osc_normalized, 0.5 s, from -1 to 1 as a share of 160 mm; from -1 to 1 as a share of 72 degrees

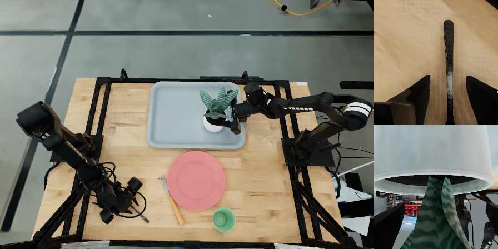R 141 -106 105, -3 87 -49, -100 -3 1, 78. L -235 236 15, -41 -52 -75, -78 62 0, 33. Camera -266 24 925, 40 0 -91, 2 -100 0

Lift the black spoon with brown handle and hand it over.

[-0.002, 0.001, 0.001, 0.000, 0.000, 0.000, -0.99, -0.008, -0.010, -0.024, -0.004, 0.003, 0.002, 0.20]
